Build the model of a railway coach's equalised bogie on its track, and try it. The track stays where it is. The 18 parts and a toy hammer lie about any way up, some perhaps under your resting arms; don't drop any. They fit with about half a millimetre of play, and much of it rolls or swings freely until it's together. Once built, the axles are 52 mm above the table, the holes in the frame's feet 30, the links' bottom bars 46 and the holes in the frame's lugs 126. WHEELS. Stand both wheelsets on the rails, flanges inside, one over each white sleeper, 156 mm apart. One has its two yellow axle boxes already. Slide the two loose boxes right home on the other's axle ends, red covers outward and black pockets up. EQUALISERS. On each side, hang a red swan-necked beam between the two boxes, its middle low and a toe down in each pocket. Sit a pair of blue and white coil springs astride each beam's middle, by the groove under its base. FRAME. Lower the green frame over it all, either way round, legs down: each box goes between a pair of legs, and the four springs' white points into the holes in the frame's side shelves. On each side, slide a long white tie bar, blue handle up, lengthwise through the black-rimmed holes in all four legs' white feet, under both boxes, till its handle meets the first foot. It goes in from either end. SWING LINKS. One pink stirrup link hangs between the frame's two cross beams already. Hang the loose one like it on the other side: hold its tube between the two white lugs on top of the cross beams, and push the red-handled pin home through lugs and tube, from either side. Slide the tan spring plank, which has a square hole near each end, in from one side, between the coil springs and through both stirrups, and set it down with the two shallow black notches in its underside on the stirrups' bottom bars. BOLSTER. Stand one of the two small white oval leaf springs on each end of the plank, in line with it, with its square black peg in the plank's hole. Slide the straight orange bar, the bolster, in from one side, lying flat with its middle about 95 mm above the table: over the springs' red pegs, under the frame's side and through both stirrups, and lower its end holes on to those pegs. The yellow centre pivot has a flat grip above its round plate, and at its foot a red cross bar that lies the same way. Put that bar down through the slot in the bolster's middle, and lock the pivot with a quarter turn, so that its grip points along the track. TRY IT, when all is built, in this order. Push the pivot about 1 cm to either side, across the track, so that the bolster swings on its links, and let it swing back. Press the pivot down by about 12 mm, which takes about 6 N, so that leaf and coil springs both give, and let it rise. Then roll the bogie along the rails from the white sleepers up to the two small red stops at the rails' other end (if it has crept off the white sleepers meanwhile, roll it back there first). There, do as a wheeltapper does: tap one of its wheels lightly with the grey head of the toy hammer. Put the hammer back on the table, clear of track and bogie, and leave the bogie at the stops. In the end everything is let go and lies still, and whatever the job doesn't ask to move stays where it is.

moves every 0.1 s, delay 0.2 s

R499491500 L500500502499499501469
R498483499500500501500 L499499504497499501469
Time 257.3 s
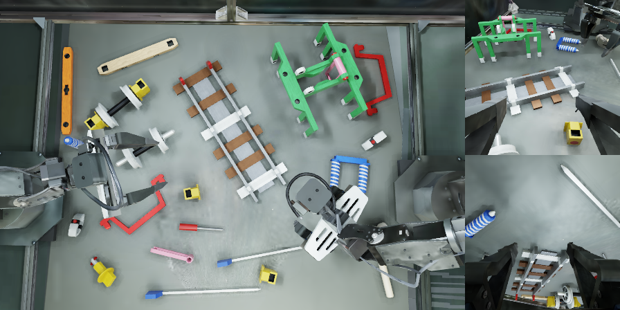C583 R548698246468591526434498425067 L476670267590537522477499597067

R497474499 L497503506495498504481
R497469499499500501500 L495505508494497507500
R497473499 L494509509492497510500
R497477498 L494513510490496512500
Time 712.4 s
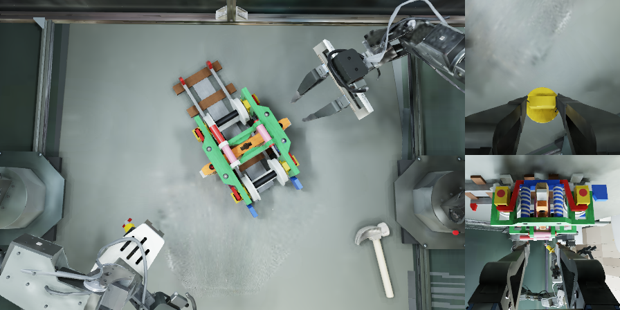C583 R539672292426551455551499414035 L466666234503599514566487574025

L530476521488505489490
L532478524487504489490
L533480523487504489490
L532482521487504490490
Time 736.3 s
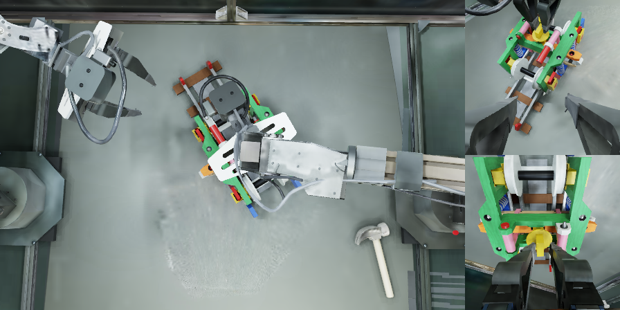C583 R514677277486596523415500448017 L471653293568571480546480586045

R505497503
R504497503
R504497503
R504498503
R506498504
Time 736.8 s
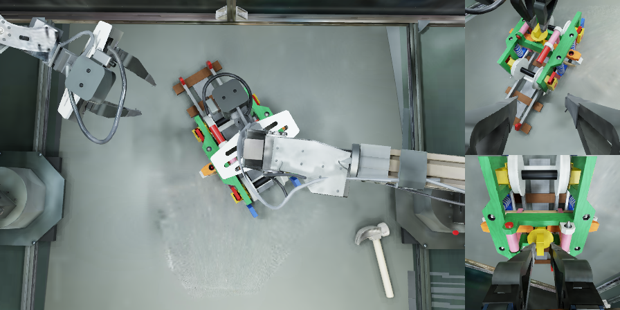C583 R514676278486596523415500448017 L471653293568571480546480586045

R507499505
R508500505
R507500504
R506500504
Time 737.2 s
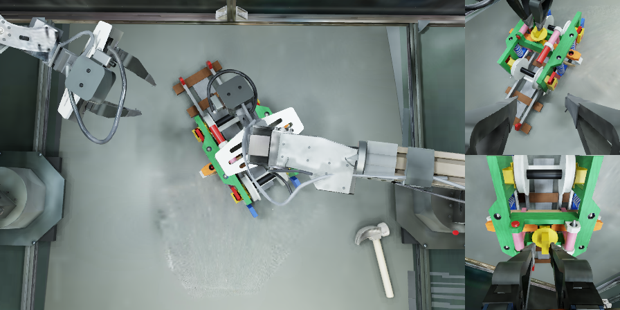C583 R516676279485596523415499448017 L471653293568571480546480586045

R504501502
R504500503
R504500503
R505501503
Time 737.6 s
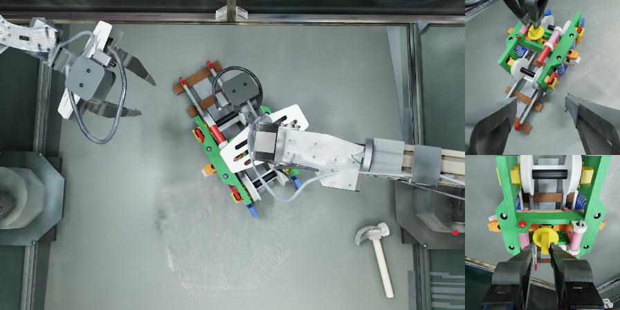C583 R518676280485596523415499448017 L471653293568571480546480586045

R504501502
R502501501
hold
hold
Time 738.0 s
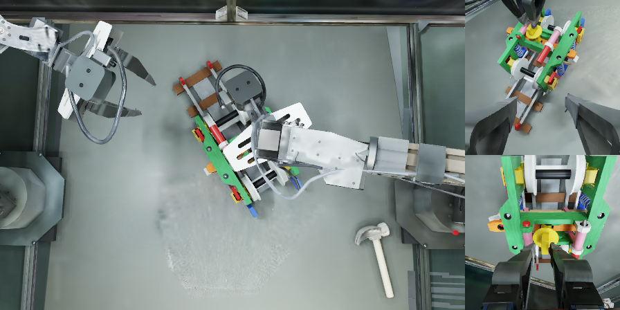C583 R519676281485596523415499448017 L471653293568571480546480586045

hold
R497500499
R495501497
R492500495
R490501494
R488502493
R488503492
R491503494
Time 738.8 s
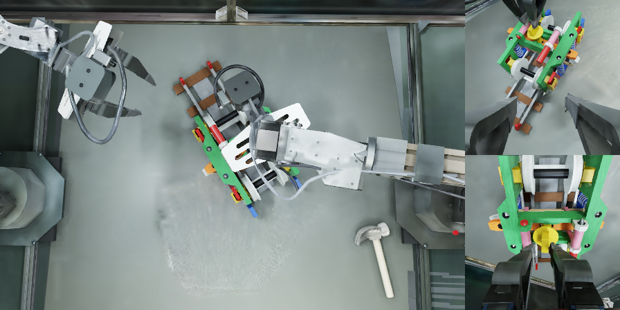C583 R517675280485596523415499448017 L471653293568571480546480586045

R494503495
R496503497
R496502497
R495502497
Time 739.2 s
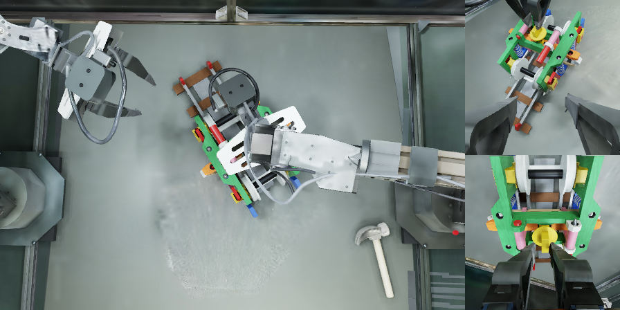C583 R516675279485596522415499448017 L471653293568571480546480586045

R495502498
R497505498
R498507499
R499507500
R501509499
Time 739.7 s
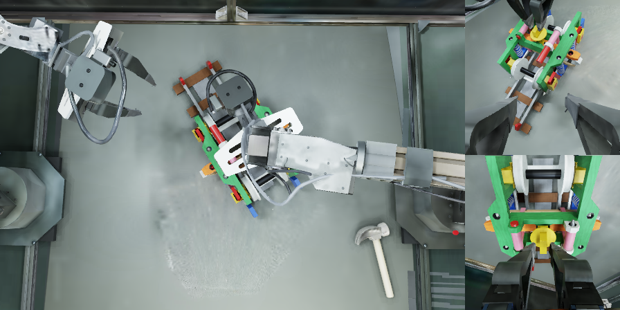C583 R515676279485596523415499448017 L471653293568571480546480586045

R502510499
R503511499
R503512499
R503512499
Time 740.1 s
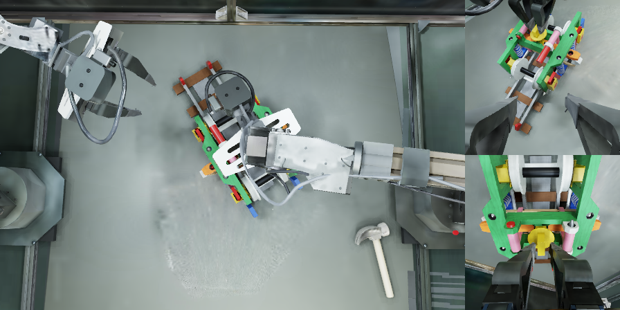C583 R514678279484596523415498448017 L471653293568571480546480586045

R503510499
R503509499
R503509499
R504511499
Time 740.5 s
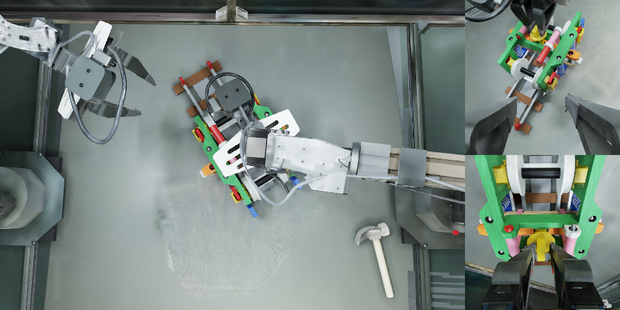C583 R514680279484596523415498448017 L471653293568571480546480586045

R503512499
R504513499
R504511499
R504510498
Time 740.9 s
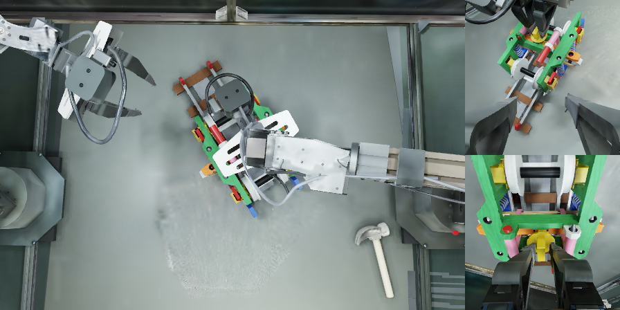C583 R514681279483596523415498448017 L471653293568571480546480586045

R505509499499501497500
R505509498499500497500
R505508499
R504508498
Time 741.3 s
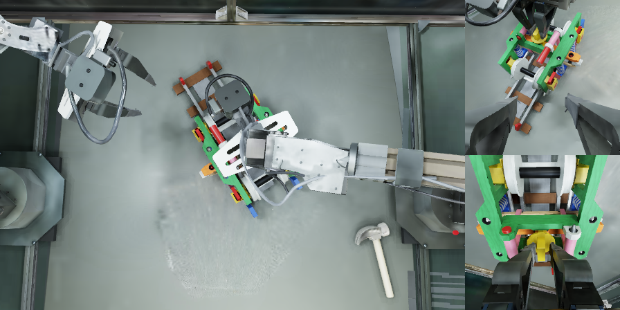C583 R514682279484596523415498448017 L471653293568571480546480586045

R504507499
R503505499
R502503499
R503504500
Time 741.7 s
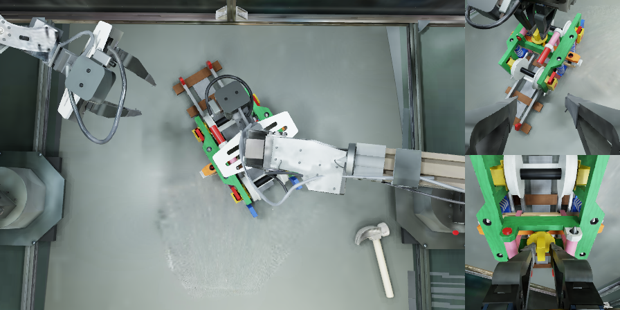C583 R514682279485596523415499448017 L471653293568571480546480586045

R503503500
R502497499
R501492500499500500500
R501489499
R500487499
R499485500
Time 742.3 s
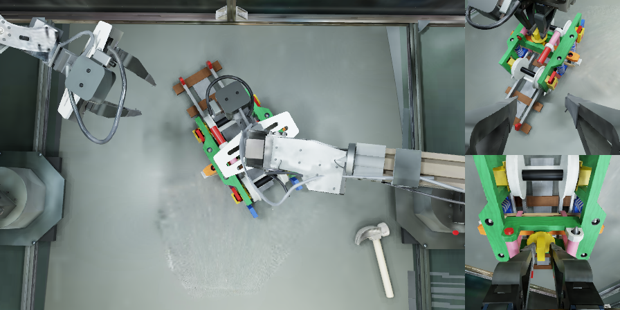C583 R515682278486597522414500448017 L471653293568571480546480586045

R499484501
R499486501
R498488501
R497489501
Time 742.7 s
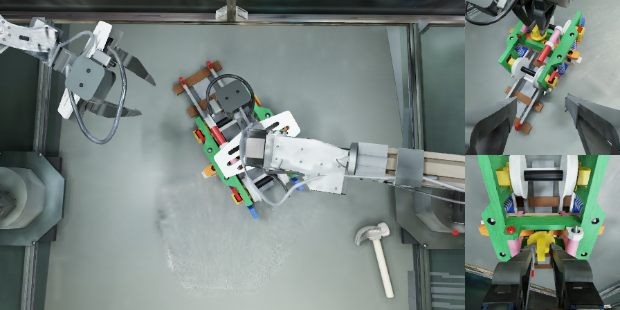C583 R516680278487597522414500448017 L471653293568571480546480586045

R497490502
R498490501
R498490502
R497491501
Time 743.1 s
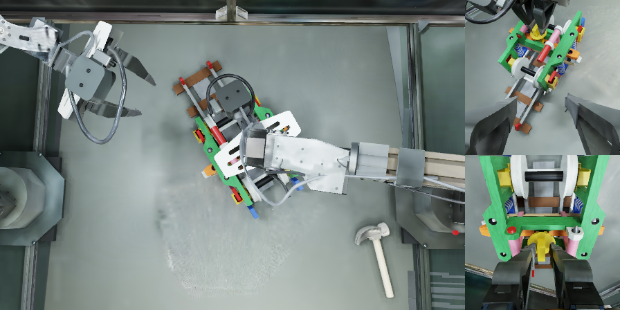C583 R516680278487597522415500448017 L471653293568571480546480586045

R498494501
R498494501
R499496501
R499497501
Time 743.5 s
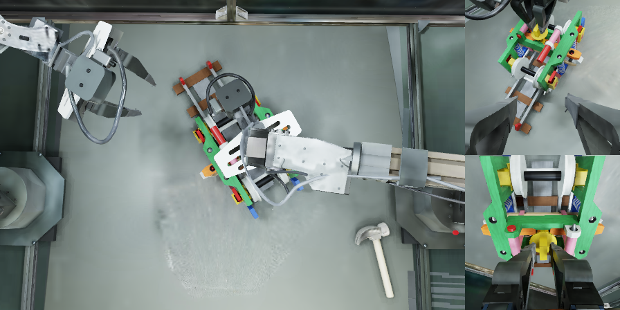C583 R515678278486597522415499448017 L471653293568571480546480586045

hold
hold
hold
hold
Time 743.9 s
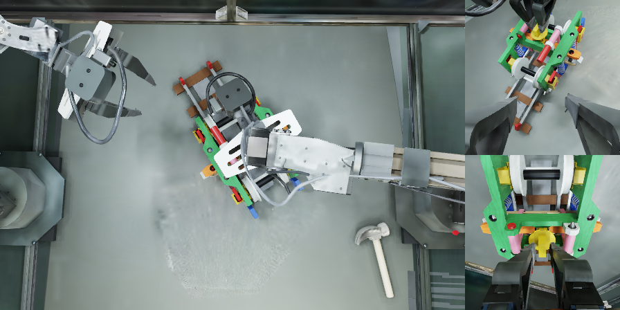C583 R515678278485597522415499448017 L471653293568571480546480586045

R500500501500500499489
R500500501500500499489
R501502501500500499495
hold
R501503499
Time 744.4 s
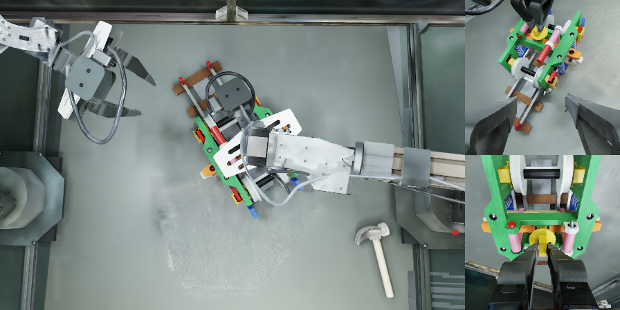C583 R515677278485596522415499448010 L471653293568571480546480586045

hold
R500502499
hold
R498506507500501499490
R495510515500502498490
R491508520500501498504
R489506524
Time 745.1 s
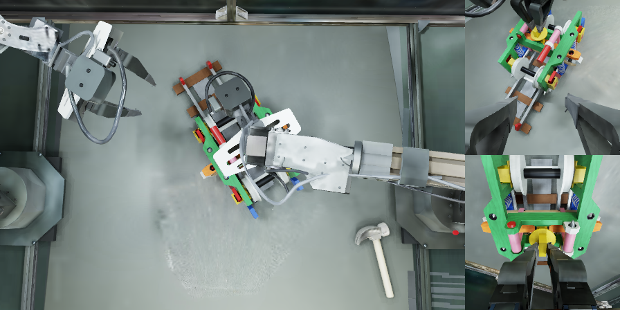C583 R514678280486597522415499448009 L471653293568571480546480586045

R489504524500501499490
R488505523
R488506521499501498504
R488505522
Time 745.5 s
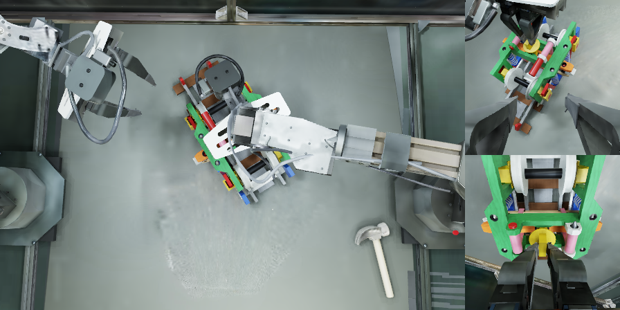C583 R510678288486596523414500448009 L471653293568571480546480586045

R489504521499501499490
R489502520
R493502513499500500504
R494500511
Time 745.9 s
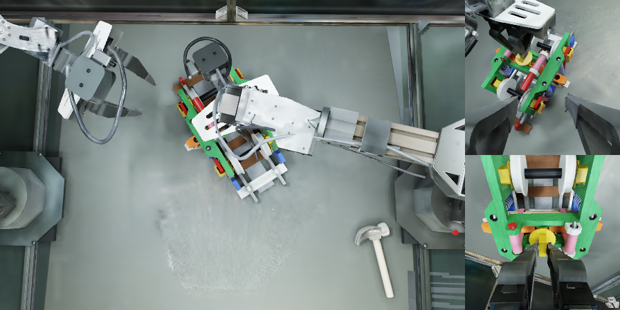C583 R505678295486597522414500449009 L471653293568571480546480586045

R494499508500500500490
R495500508
R496501506500500500504
R497500506
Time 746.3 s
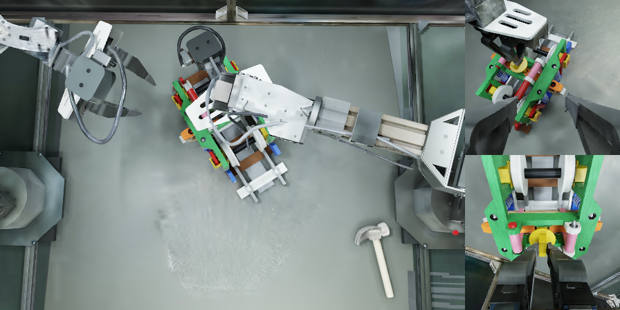C583 R503678298486596522414500448009 L471653293568571480546480586045

R497501505500500500490
R496500505
R497501504499500500504
R498501504
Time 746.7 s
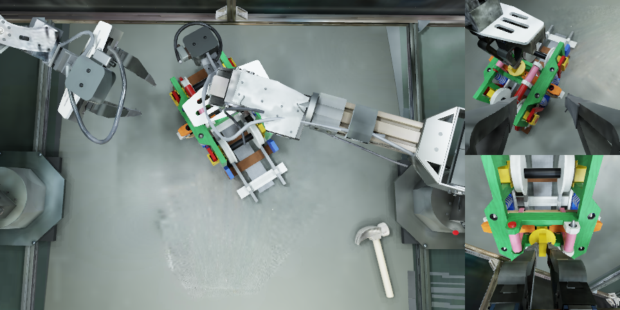C583 R502677300486596522415500448009 L471653293568571480546480586045

R497500505500500500490
R498500505
R499500504500501500504
R500500502
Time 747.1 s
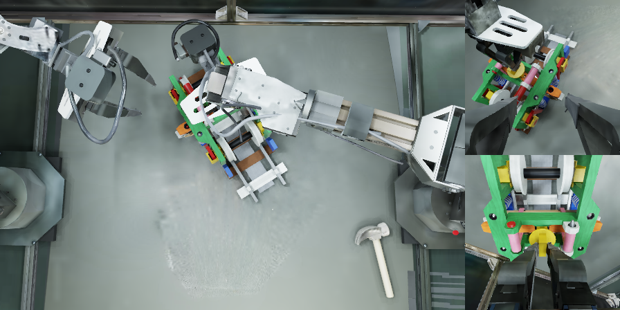C583 R501677300486597522415500448009 L471653293568571480546480586045

R500500501500501501490
hold
R500501500500500501504
hold
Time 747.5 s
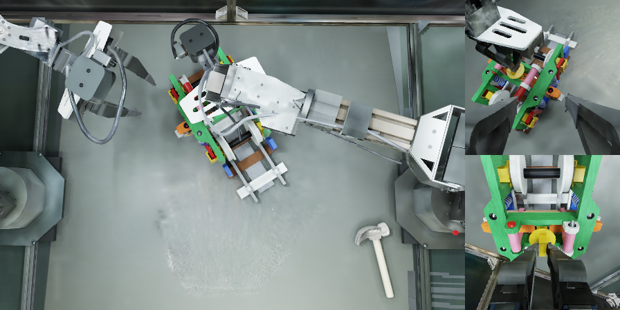C583 R501677300486597522415500448009 L471653293568571480546480586045

R500500501500500501490
hold
R501499501500501500504
R501499501
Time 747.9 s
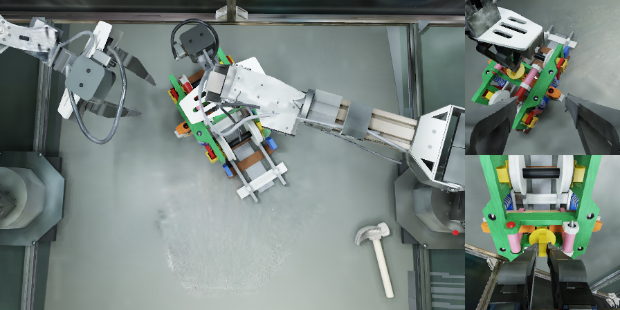C583 R501678300486597522415499448009 L471653293568571480546480586045

R501499501
R501499501500500500490
hold
R501499501500500500504
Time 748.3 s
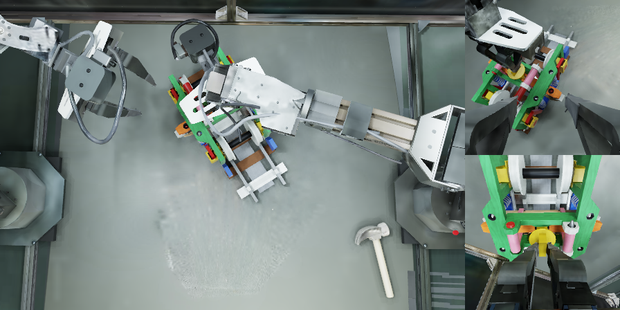C583 R501678300486597522415499448009 L471653293568571480546480586045

hold
hold
R501500501500500500490
hold
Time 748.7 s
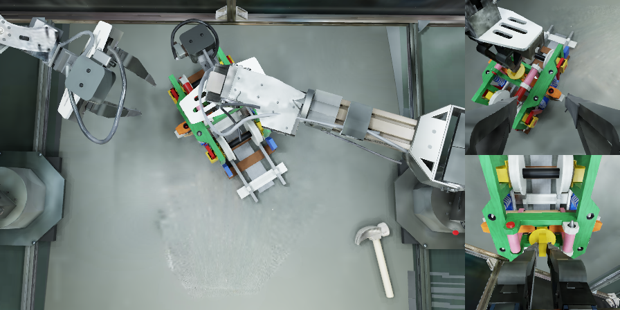C583 R501678300486597522415499448009 L471653293568571480546480586045

R501499501500501500504
hold
hold
R500500500500500500526
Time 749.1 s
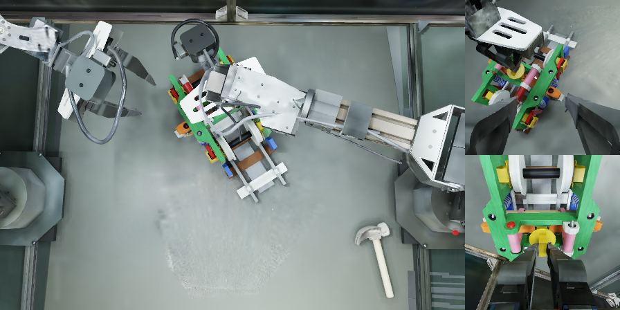C583 R501678300486597522415499448009 L471653293568571480546480586045

R500499500500500500526
R500500499500500500517
R498500495
R497499495
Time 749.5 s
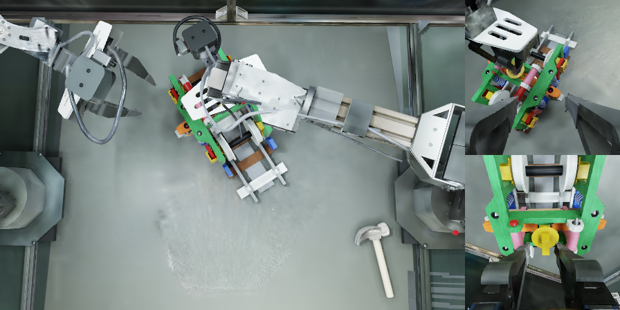C583 R502678302486597522414499449034 L471653293568571480546480586045

R498500495
R498500496
R498499497
R499499498
R498494499500500501500
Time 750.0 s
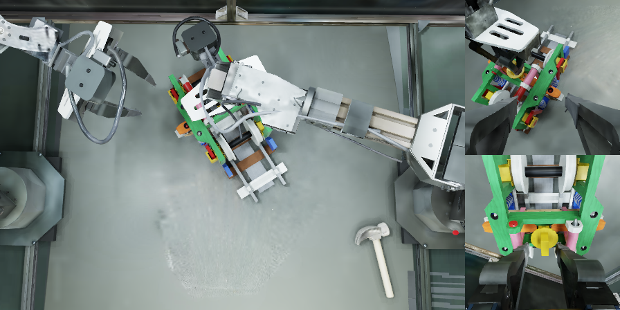C583 R501678301486597522414499448035 L471653293568571480546480586045

R496487499501499502500
R499482497
R503479494500500501500
R506483494
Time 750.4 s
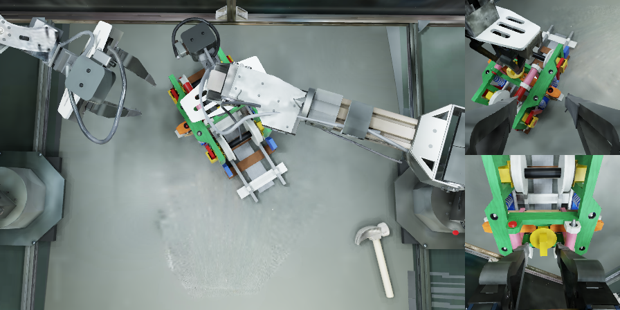C583 R502675300486597522414500448035 L471653293568571480546480586045

R506487494500501500500
R507493494
R507497494
R506498496
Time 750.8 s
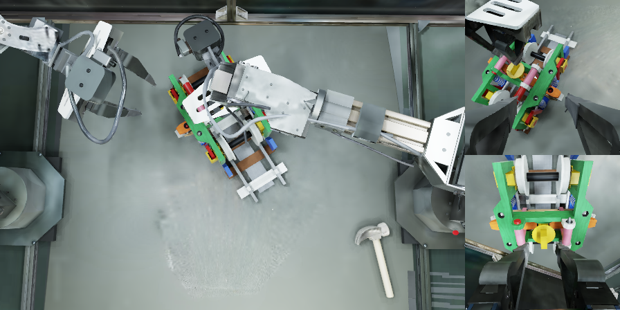C583 R503671298486597522414499449035 L471653293568571480546480586045

R505499497499501500500
R505499497
R505499495
R504498495
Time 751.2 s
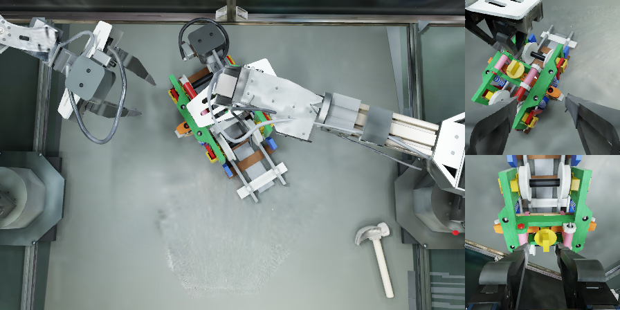C583 R505671297487597522414499450035 L471653293568571480546480586045

R502499497
R500500498
hold
hold
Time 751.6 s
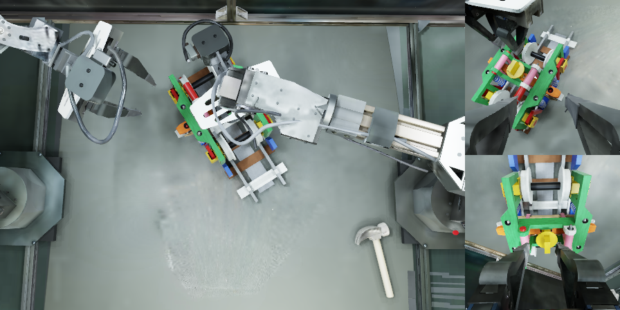C583 R506670296486597522414499450035 L471653293568571480546480586045

R501501494
R502502482499501500500
R505504464497502500500
R510507446496502500500
R517509430495502500500
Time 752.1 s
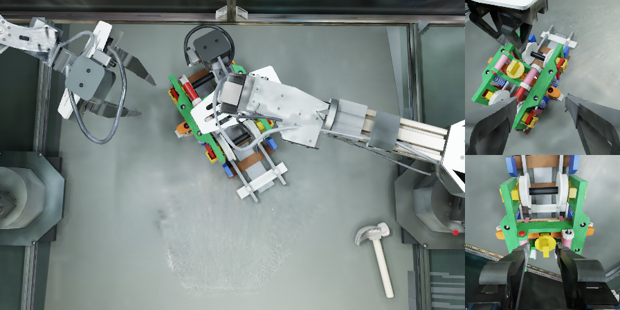C583 R508671288487597520412498452035 L471653293568571480546480586045

R527512419494503499500
R539517413493504498500
R551521413493505497500
R563523417494505496500
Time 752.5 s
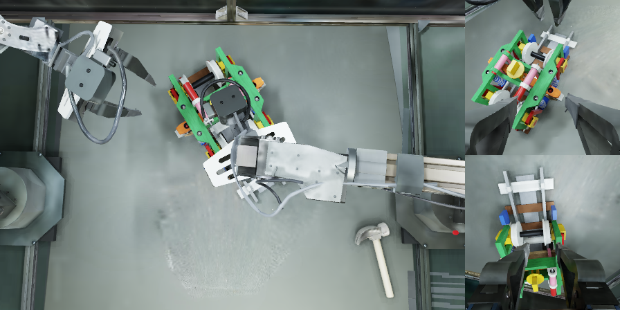C583 R515675263487598514410495457035 L471653293568571480546480586045

R573526424495506495500
R581529435496506494500
R586532448497506493500
R587533462498506493500
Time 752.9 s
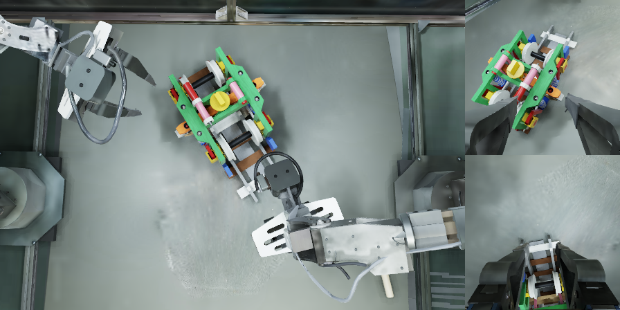C583 R539682234491599507406494465035 L471653293568571480546480586045

R584533475500506493500
R578532486501506493500
R569530495502505493500
R558527502502504493500
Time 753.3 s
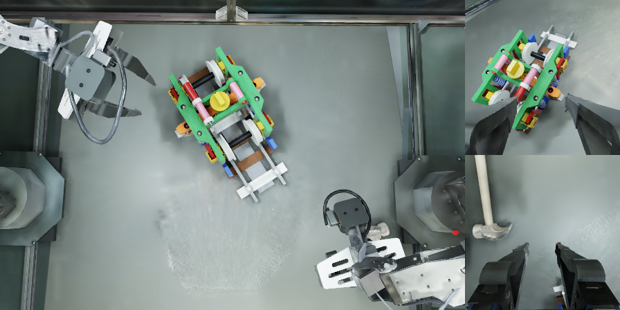C583 R568691222497600504403498474035 L471653293568571480546480586045

R544522505503503494500
R529516506503502495500
R516511505503500496500
R508508504502500497500
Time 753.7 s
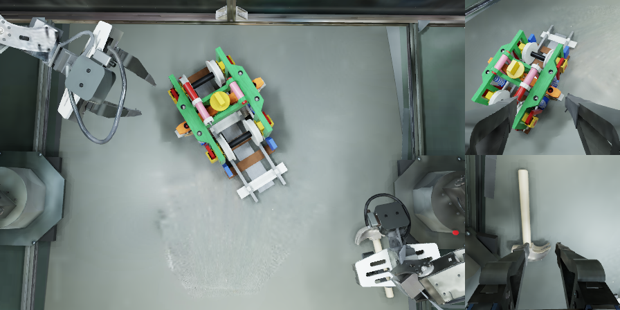C583 R584697222500600504402501478035 L471653293568571480546480586045

R505507503502500497500
R504507504503500496500
R504507504503500496500
R504507503503500496500
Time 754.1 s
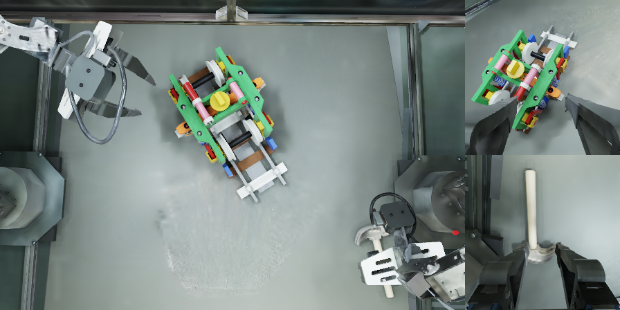C583 R585697222500600504402501478035 L471653293568571480546480586045

R503505503502500497500
R503503502
R501501501
R501501501
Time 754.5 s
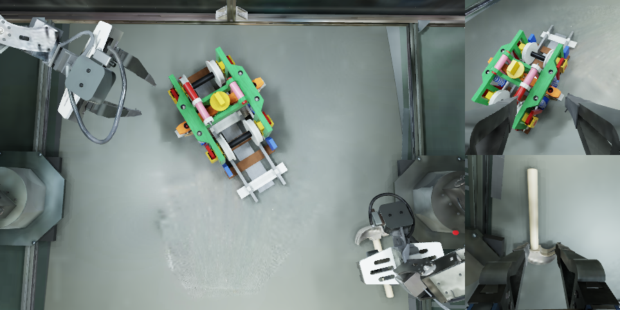C583 R586698222503600506402504478035 L471653293568571480546480586045

hold
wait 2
R505506498
R508512496501501499500
R509515493
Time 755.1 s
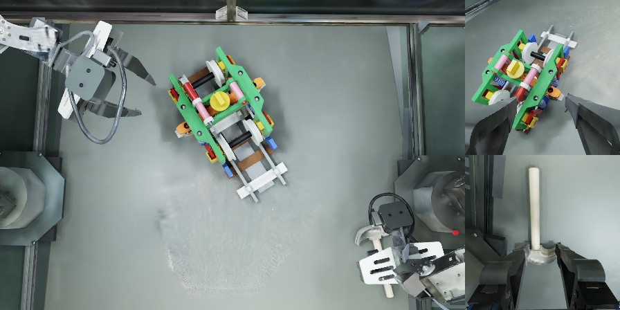C583 R587700223504600507402505479035 L471653293568571480546480586045

R508515493
R506513494
R504508496
R502507498499500500500
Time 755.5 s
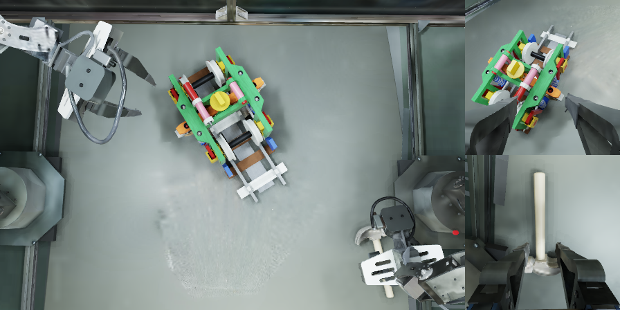C583 R589705221504600507402506479035 L471653293568571480546480586045

R501507499
R501507499
R501507500
R501506499
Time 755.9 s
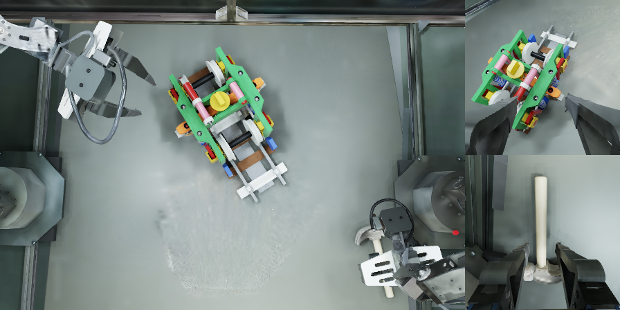C583 R589707220504600506402505479035 L471653293568571480546480586045

R500506500
R500506500
R500504500
R500502500
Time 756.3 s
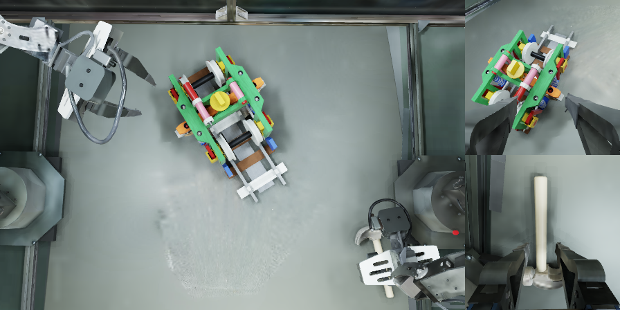C583 R590709220504600506402506479035 L471653293568571480546480586045

hold
hold
hold
R500500500500500501465
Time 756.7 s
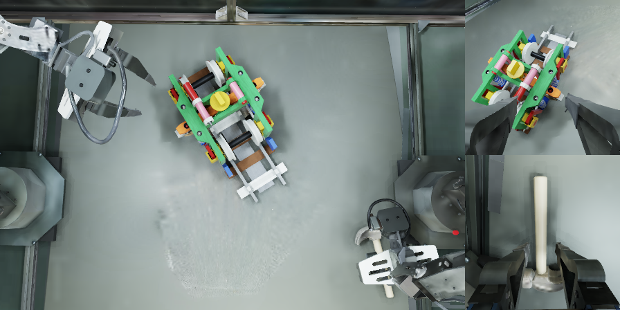C583 R590709220504600506402505479035 L471653293568571480546480586045

R500500501500501501465
R500500500500500501479
R500499499499500501486
R500499499499500500486
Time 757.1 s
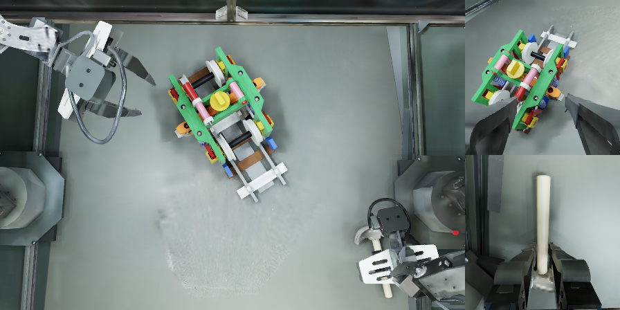C583 R590710220504600506402505479014 L471653293568571480546480586045

R500500500500500500486
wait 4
R497490496499500501490
R493481492497499502490
R486473486495498506490
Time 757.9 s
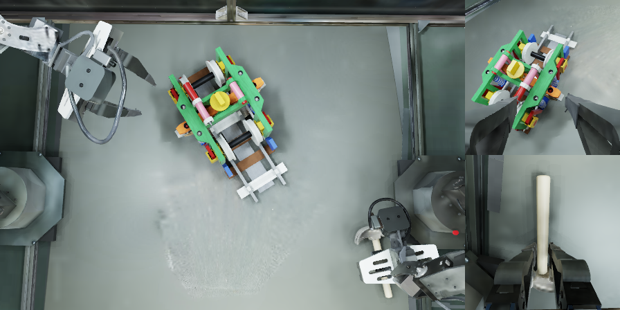C583 R590708220504600506402505479014 L471653293568571480546480586045

R481469482493497509490
R475470482492496513490
R471472483491495517490
R471478490491494519490
